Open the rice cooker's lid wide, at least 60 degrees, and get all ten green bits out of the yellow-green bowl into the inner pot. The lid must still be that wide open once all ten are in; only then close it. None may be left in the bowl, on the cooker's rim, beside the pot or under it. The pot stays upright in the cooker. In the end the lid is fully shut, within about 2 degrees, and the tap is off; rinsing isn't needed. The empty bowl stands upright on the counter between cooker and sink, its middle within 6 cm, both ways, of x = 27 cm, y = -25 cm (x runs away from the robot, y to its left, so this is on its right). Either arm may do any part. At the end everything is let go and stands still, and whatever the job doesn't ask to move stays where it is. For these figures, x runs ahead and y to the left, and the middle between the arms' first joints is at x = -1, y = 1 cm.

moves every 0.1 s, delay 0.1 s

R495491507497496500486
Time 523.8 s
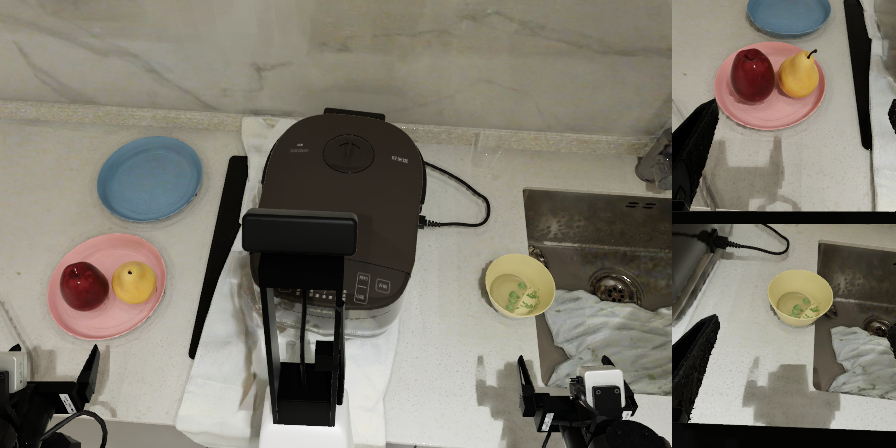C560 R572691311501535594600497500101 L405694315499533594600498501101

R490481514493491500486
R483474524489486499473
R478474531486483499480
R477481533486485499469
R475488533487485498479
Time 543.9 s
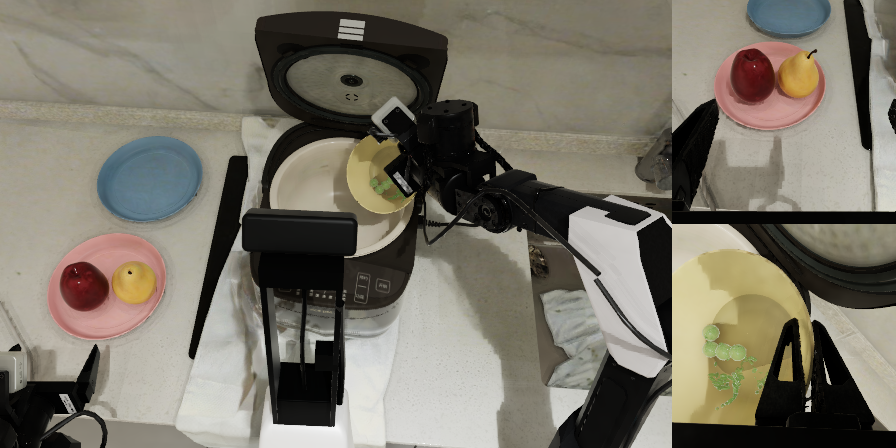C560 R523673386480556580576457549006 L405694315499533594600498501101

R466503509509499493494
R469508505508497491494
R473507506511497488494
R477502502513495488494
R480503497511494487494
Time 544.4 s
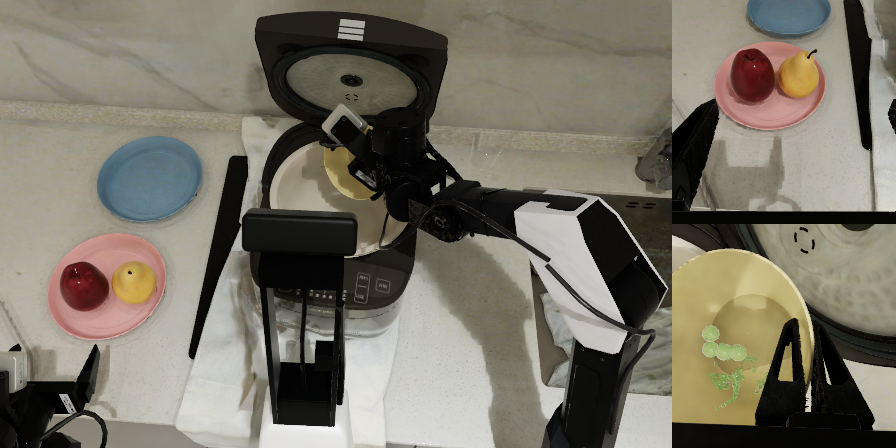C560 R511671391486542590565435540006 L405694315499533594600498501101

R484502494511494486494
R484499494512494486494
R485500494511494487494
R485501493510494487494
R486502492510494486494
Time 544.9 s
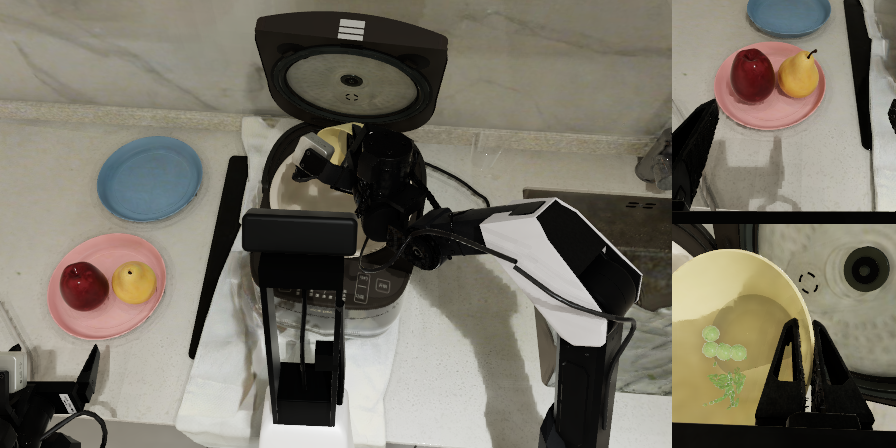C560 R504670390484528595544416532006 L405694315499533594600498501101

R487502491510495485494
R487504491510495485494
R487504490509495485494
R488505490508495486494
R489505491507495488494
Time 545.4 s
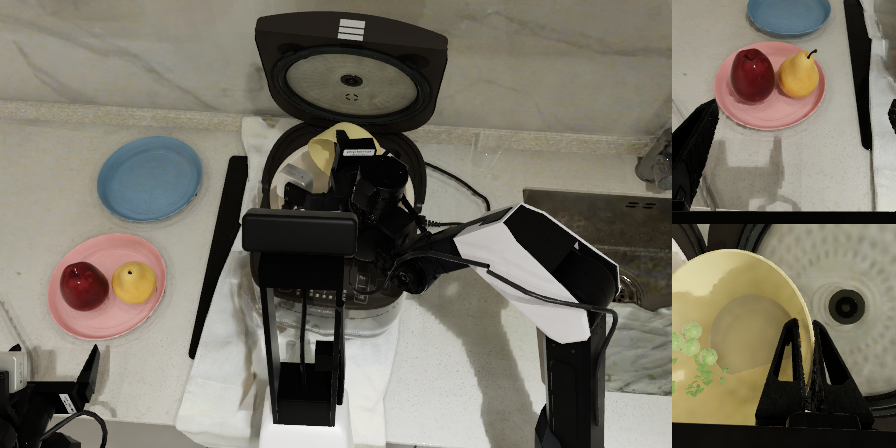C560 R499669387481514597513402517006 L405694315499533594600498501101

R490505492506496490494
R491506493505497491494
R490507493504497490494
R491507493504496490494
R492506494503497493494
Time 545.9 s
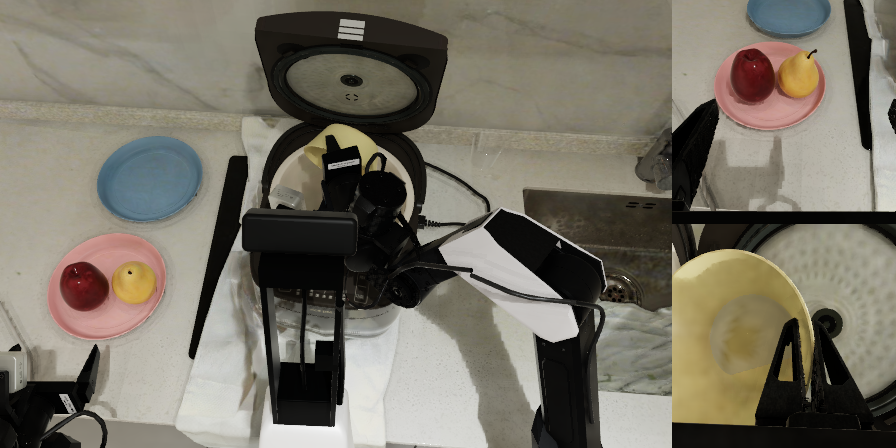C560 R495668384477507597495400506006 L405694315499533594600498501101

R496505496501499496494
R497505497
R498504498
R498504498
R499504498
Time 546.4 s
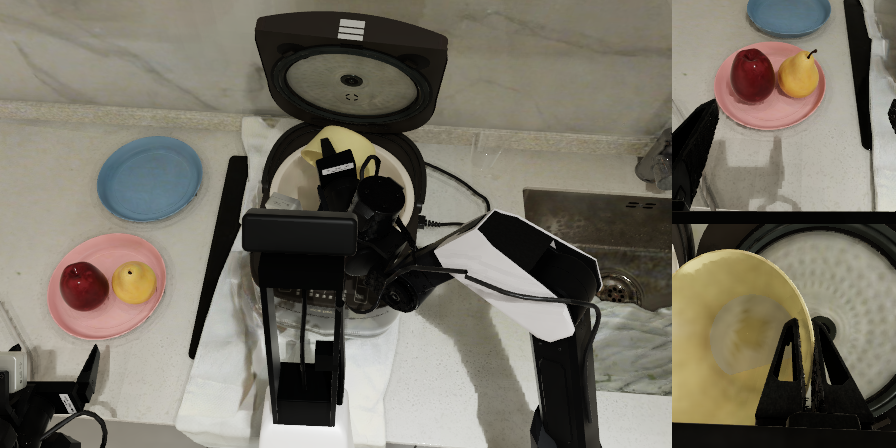C560 R494668383476506597491401504006 L405694315499533594600498501101

R499504498
R499503499
R499502499
hold
hold
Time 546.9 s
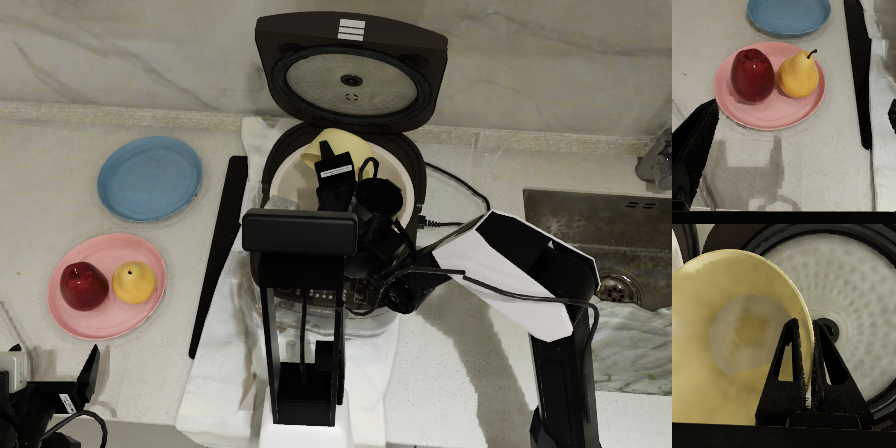C560 R494669383476507597490401505006 L405694315499533594600498501101

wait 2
R508501500496501503494
R516501500492502507494
R527498500489503509494
R535492501488504511494
R538490501487505512494
R539489501487505513494
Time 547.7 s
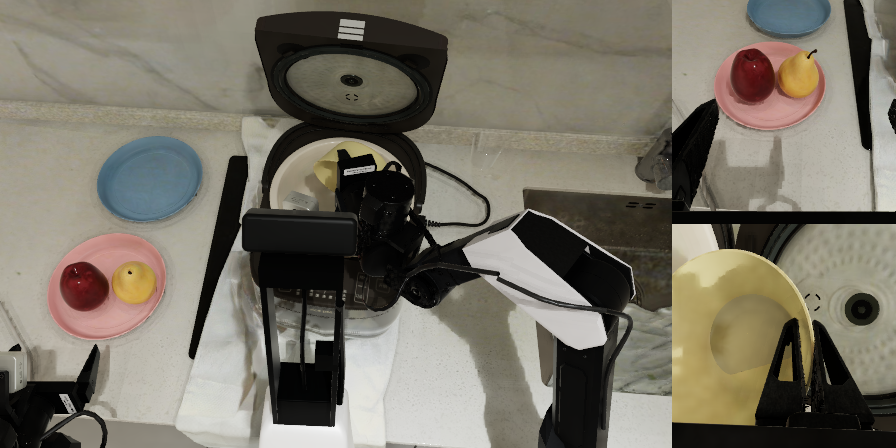C560 R501673381477522595503403523006 L405694315499533594600498501101

R541489499486505513494
R543490498486505512495
R543488495488505512495
R544489493489506512494
R533490495493504508495
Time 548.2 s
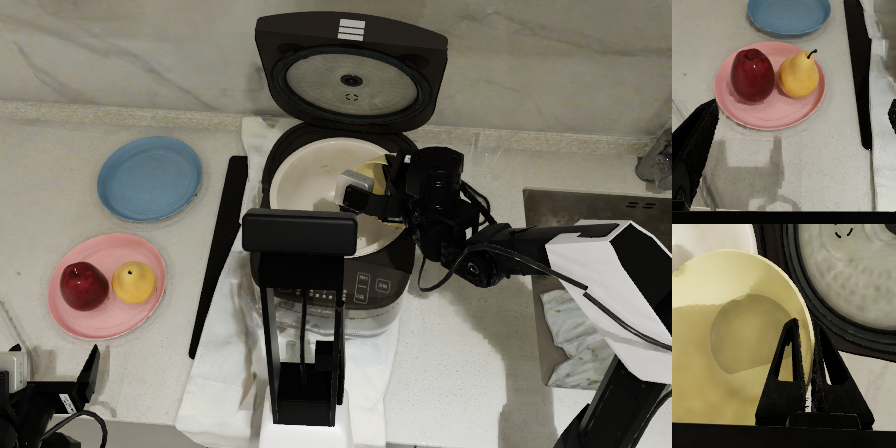C560 R518674379476542588525415547006 L405694315499533594600498501101

R533492493493504507495
R535496489490504509494
R536496490491504508494
R537494489493504508494
R539497486492505508495
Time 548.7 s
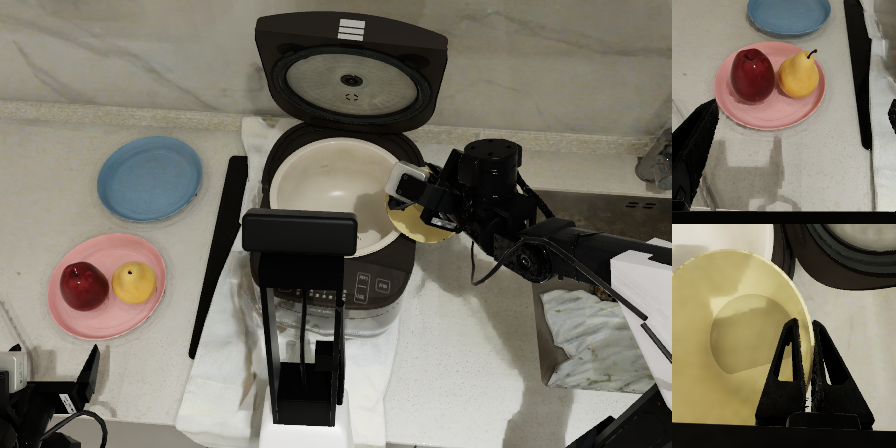C560 R532674374473552581539429559006 L405694315499533594600498501101

R541498485491505507494
R540499485490505508494
R540502485490506509494
R536503488492506507494
R533510488491506508494
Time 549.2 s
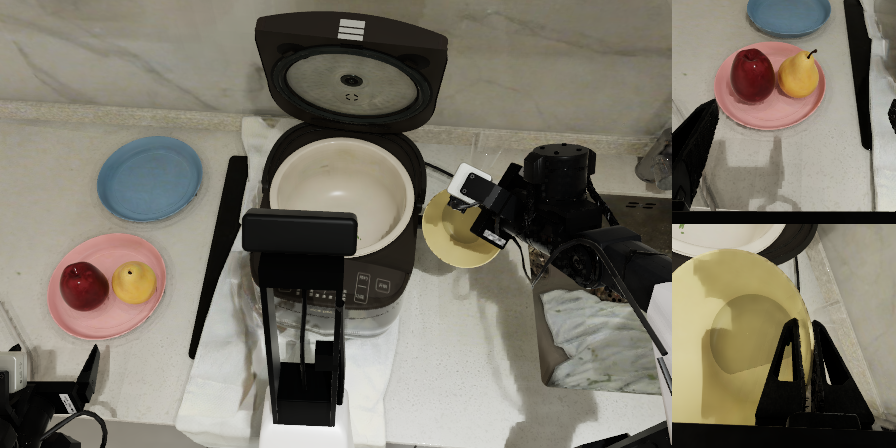C560 R548676366468562572551447568006 L405694315499533594600498501101

R531517486488505509495
R527516489490505506495
R523520491489506506494
R519528490487505509494
R517527492488504507494
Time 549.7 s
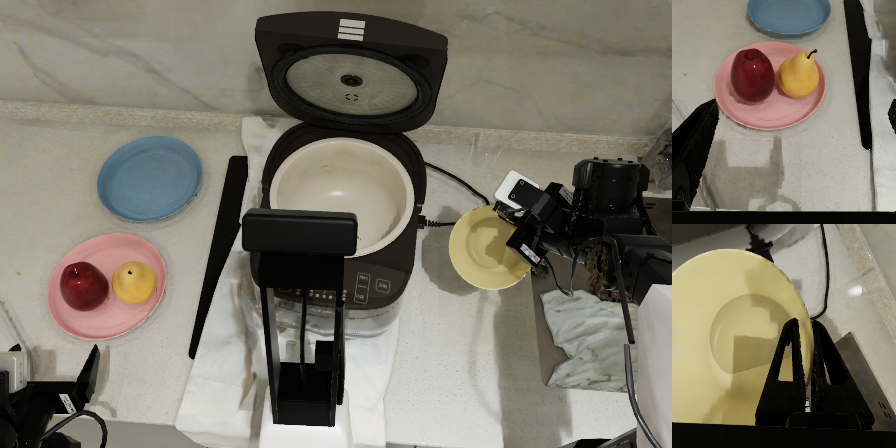C560 R558682360462567563561466572006 L405694315499533594600498501101

R514531493489505507495
R510535493488504509495
R508536493488504508494
R506538495488504507495
R503540495488503508494
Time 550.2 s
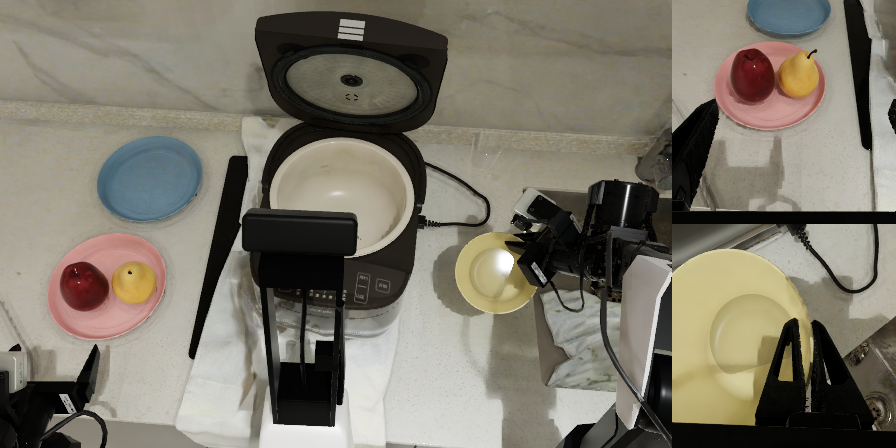C560 R563697357456572553568487572006 L405694315499533594600498501101

R502543494487503509495
R502530496491503506495
R501530495491503506495
R500533496490503508495
R500541494488503509495
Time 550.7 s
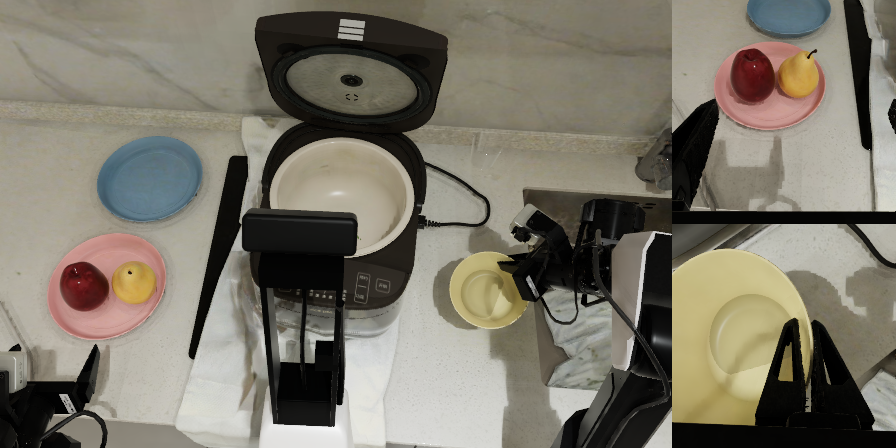C560 R563711355450574545571505570006 L405694315499533594600498501101

R501531495490502506495
R501532494490502506494
R500532495491503507495
R501536494489503507495
R501531493490502506495
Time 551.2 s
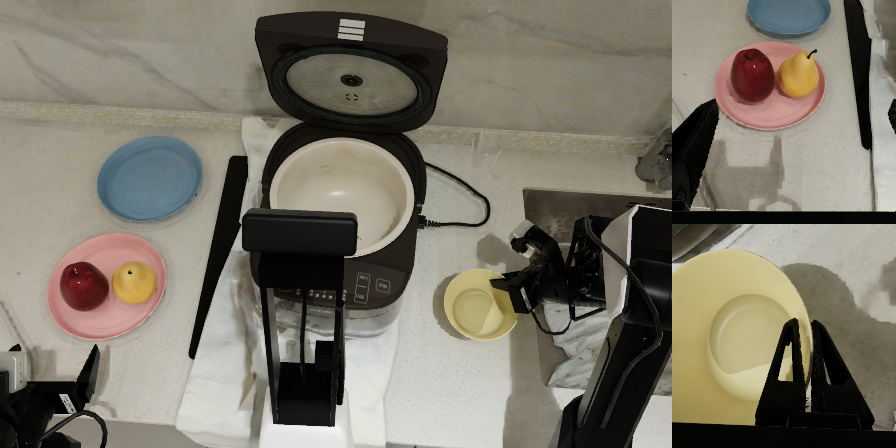C560 R563726354443573537571522566006 L405694315499533594600498501101

R501525496493502504495
R501520498496502503494
R500516498497501503495
R500514497497501502495
R500511498497501502495
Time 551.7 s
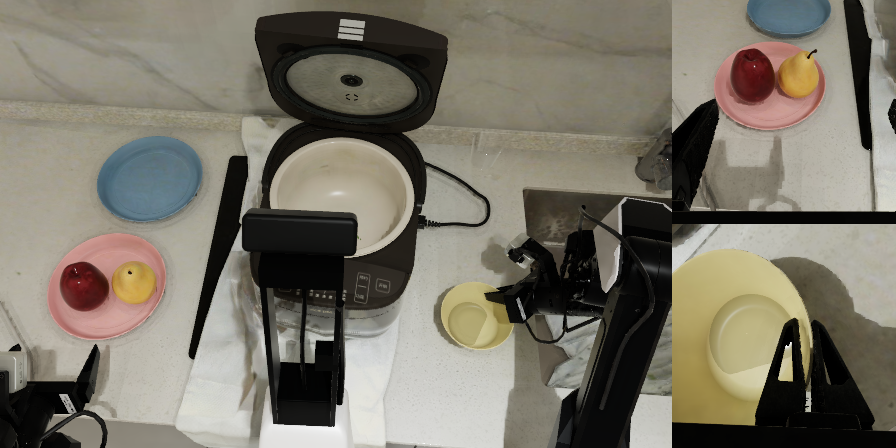C560 R563736353440573532571531563006 L405694315499533594600498501101

R500509498
R500509499
R500509499
R500508498498501502495
R500505498498501501533
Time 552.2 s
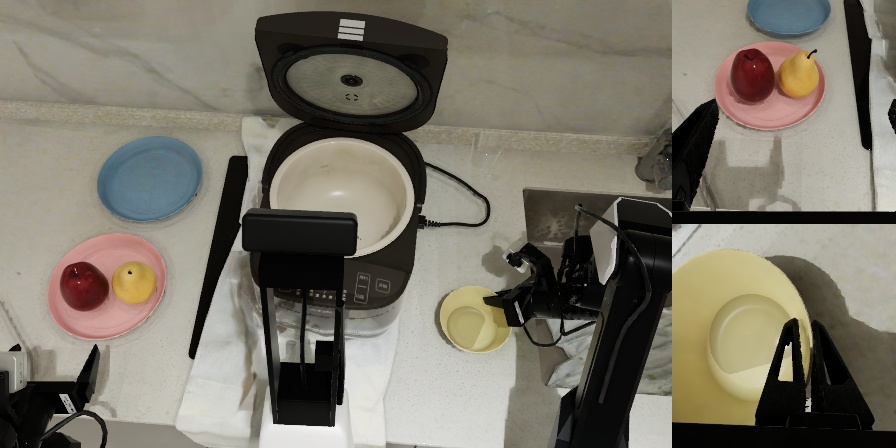C560 R563739353439572532571532563006 L405694315499533594600498501101

R501504498498501500533
R500502499499501500525
R500501499499501501506
hold
hold
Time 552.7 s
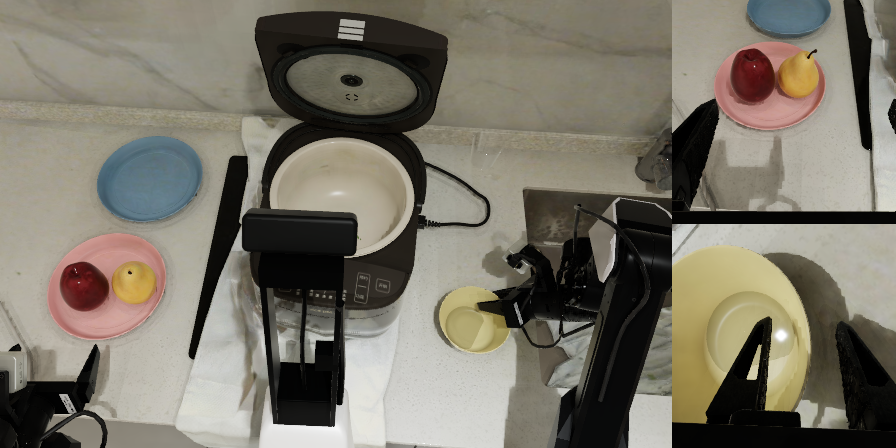C560 R563740352439572532571533562037 L405694315499533594600498501101

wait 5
R502484499
R503469499
R505449505504499499500
R506438509506499499500
R501435520511499503500
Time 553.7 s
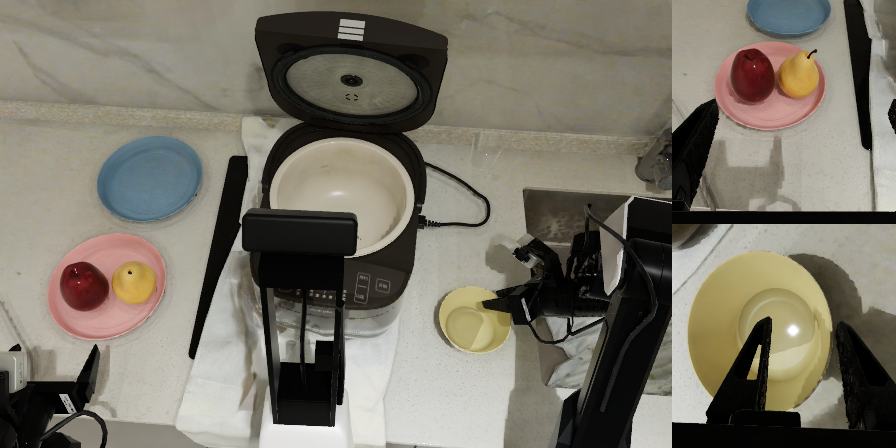C560 R563730350437572528570538560037 L405694315499533594600498501101

R496436531516499506500
R493442536517498507493
R491445536517497508493
R489446537517497508490
R489447536517497509493
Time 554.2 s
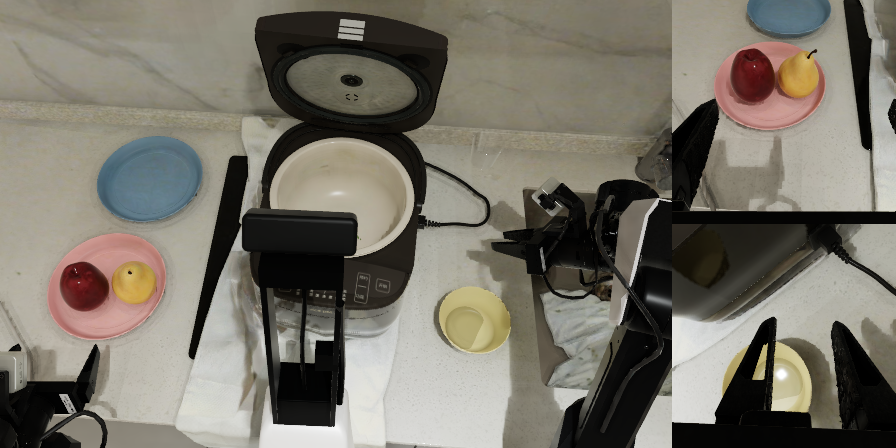C560 R561703364428556541565532569030 L405694315499533594600498501101

R488446536518497509491
R488447535517497508494
R487447535518496508492
R487447535518496509494
R487449535517497509491
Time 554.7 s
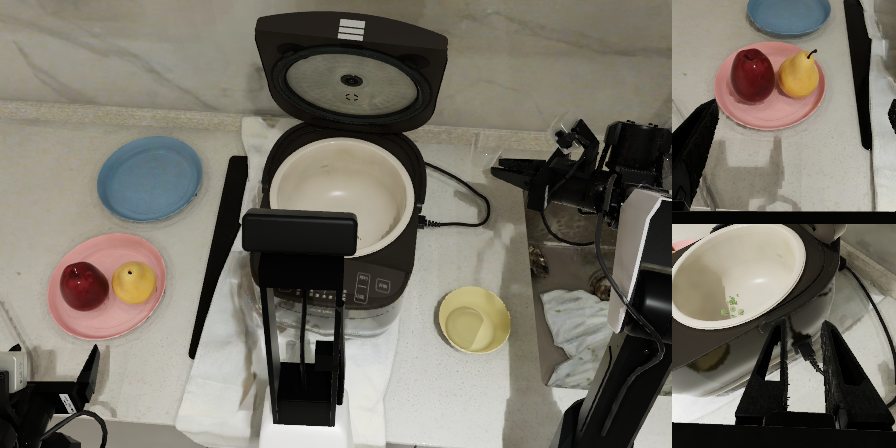C560 R556677382419531550558523578017 L405694315499533594600498501101

R487452534517497509494
R487452534517496509494
R488454535517496509500
R488456535516497509500
R488458535515497509500
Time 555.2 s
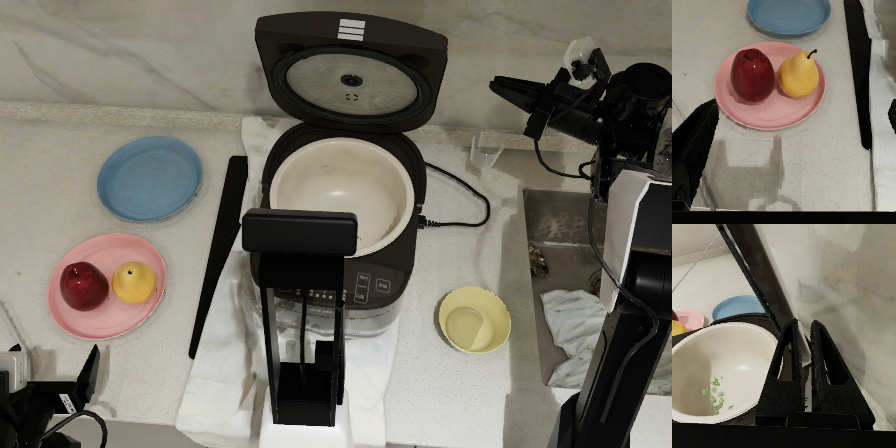C560 R551651398414502551551510585006 L405694315499533594600498501101

R488465529512498507494
R489471524510499505494
R493486514505499503500
R497496506
R499502502
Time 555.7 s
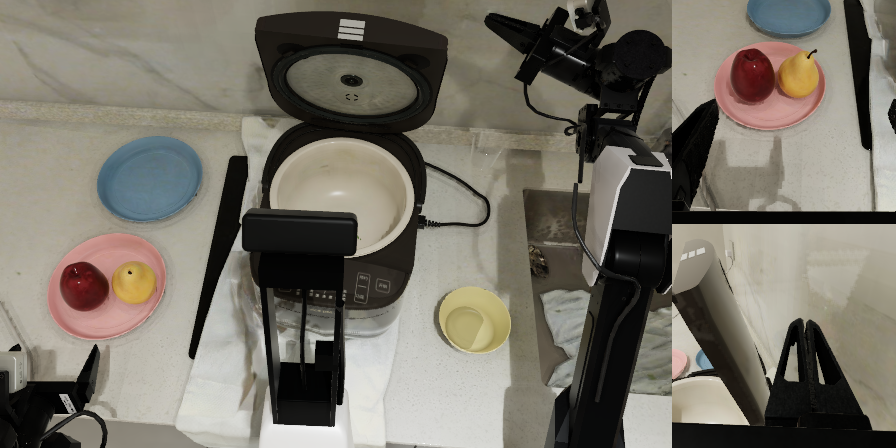C560 R547636409413487548548500587000 L405694315499533594600498501101

hold
R499498500
R499498500
R499498500
hold
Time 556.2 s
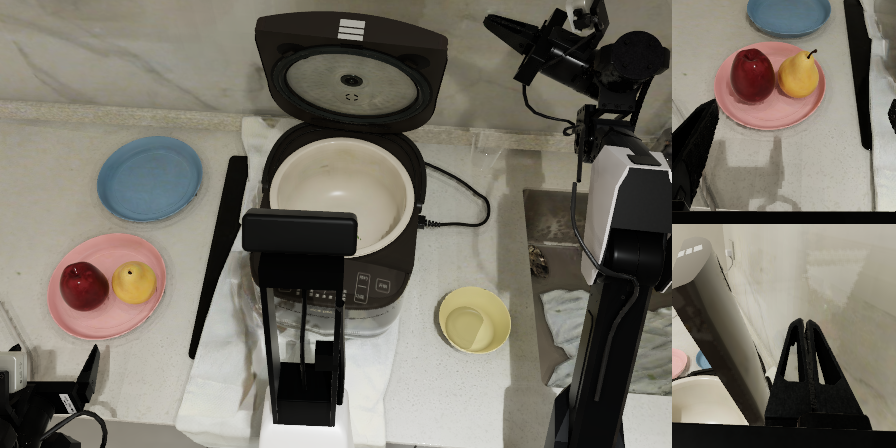C560 R547637409413487548548500588000 L405694315499533594600498501101

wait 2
R487500501
R475500502
R464499501
R460496500
R467495499
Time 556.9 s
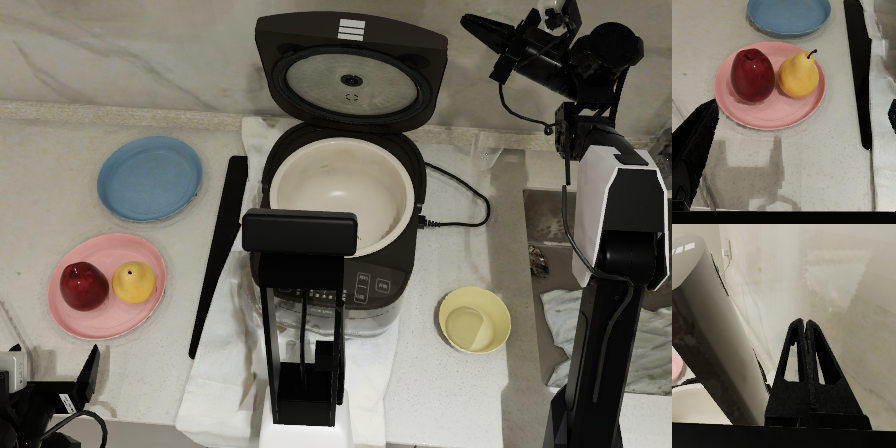C560 R538638411414487549550500587000 L405694315499533594600498501101

R471499487498498498500
R473503478497499494500
R481500478497500495500
R488495470497499495500
R495500464496500493500
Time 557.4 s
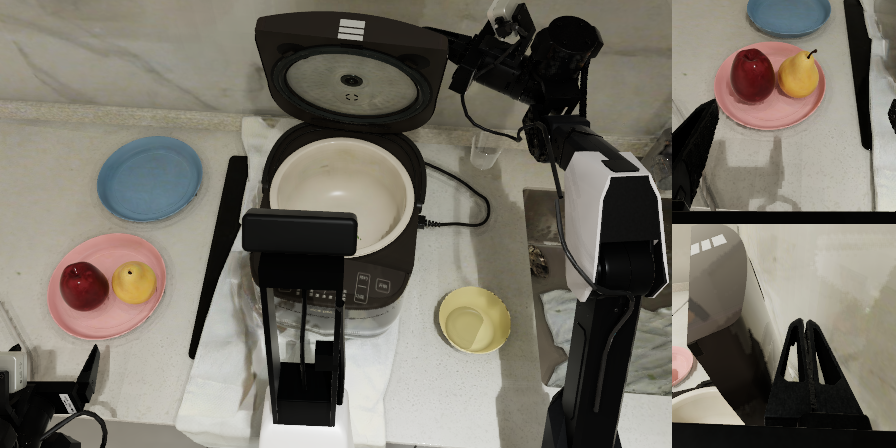C560 R526641406413494549550500587000 L405694315499533594600498501101

R495500465496499494500
R494500464496498493500
R493504461496499491500
R492507458494499491500
R491508457494499491500
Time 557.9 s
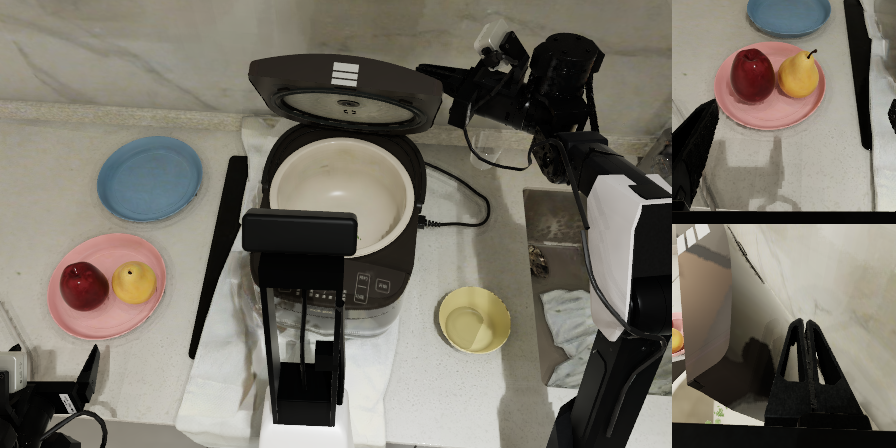C560 R524646393415512552552500585000 L405694315499533594600498501101

R490511459494499490500
R490515459494499490500
R492509471496498494500
R492512472495498494500
R492520472494501491500
